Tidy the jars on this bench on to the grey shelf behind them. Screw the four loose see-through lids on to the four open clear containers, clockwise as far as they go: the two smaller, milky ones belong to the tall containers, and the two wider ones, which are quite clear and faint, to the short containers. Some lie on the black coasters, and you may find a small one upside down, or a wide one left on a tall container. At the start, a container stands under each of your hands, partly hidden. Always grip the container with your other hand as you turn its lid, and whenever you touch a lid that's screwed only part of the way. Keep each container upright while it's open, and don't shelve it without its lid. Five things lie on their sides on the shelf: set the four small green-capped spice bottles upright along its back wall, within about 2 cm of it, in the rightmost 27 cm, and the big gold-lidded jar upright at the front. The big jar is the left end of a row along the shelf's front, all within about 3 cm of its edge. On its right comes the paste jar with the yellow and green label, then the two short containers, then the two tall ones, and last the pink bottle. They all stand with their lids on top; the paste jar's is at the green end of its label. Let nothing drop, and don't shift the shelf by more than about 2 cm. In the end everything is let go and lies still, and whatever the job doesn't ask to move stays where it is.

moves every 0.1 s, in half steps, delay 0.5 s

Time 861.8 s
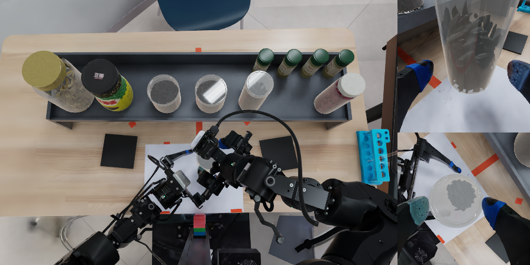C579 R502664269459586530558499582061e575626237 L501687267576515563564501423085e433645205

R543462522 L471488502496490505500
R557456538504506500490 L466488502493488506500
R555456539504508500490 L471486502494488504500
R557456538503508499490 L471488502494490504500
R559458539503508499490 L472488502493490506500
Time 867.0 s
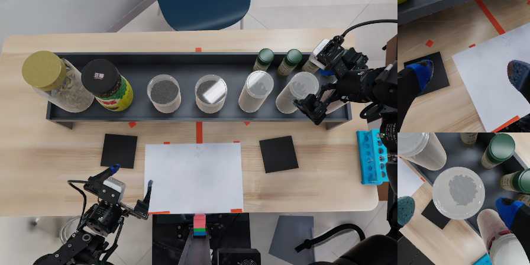C579 R557646306464587533569501572094e584610237 L457676260536551578590501457085e408613194

R442476506508508506500
R450480503508502506500
R466484484509502509500
R484484468511510514500
R509492449511510514500
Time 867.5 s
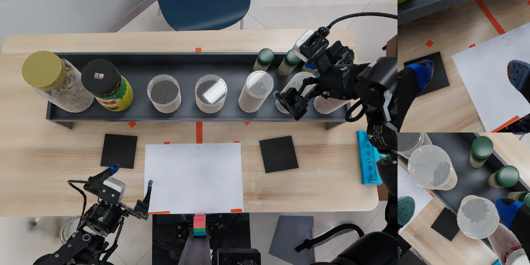C579 R544640308462584539573501569094e583610238 L457676260536551578590501457085e408613194

R530502441511508514500
R534506456506508507500e527482429
R527512453506506507500e522462426
R524514445512508512500
R539522441506510505500
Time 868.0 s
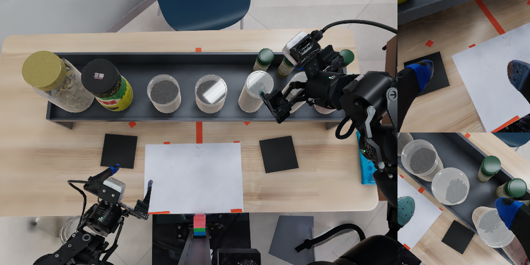C579 R537635304456575549576502565094e585609232 L457676260536551578590501457085e408613194

R522534440508512506500
R509544440512516508500
R508544442508514506500
R504538453506510505500
R508534464507510503500
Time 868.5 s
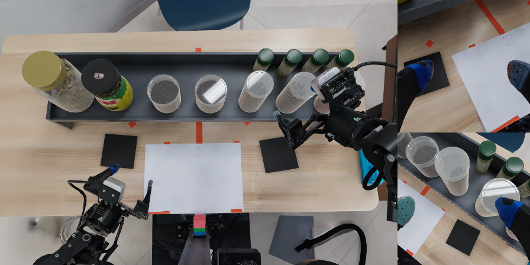C579 R547636293456566561582502557094e591597213 L457676260536551578590501457085e408613194

R508530469505508503500
R506524474504508502500
R502516481
R501514485501504503500
R502512487
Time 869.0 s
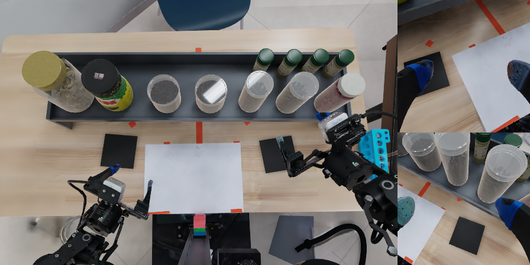C579 R549644282459555573588501548094e589582206 L457676260536551578590501457085e408613194

R502516486502504501500
R502514486502504501500
R501516485502504501500
R499512488
R497508492
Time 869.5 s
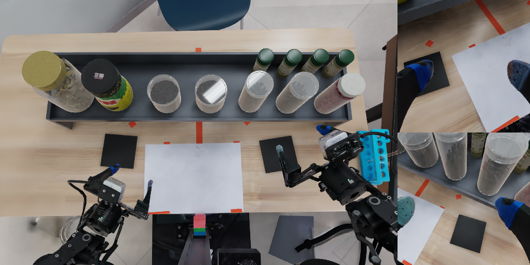C579 R550647279462552576590501544094e589581206 L457676260536551578590501457085e408613194

R497502496
R497502496
R497502496
R497502496
hold
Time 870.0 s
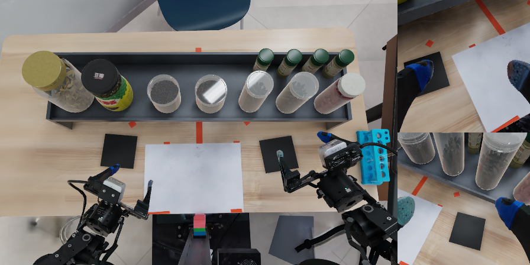C579 R551650276465550579591500541094e589582207 L457676260536551578590501457085e408613194

hold
hold
hold
hold
hold
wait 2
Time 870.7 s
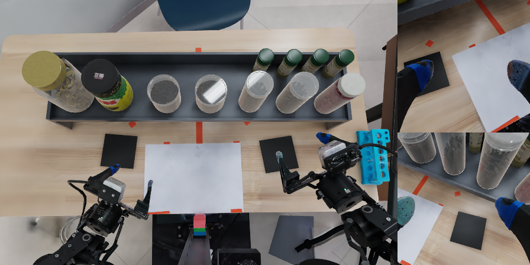C579 R551650276464551579591500541094e589582207 L457676260536551578590501457085e408613194

hold
hold
hold
hold
hold
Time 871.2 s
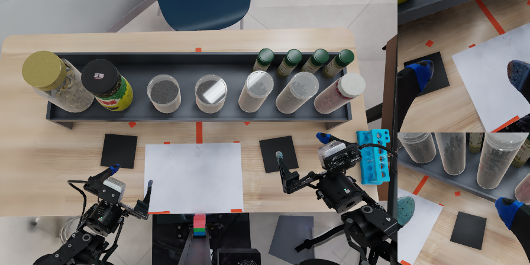C579 R551650276464551579591500541094e589582207 L457676260536551578590501457085e408613194

done
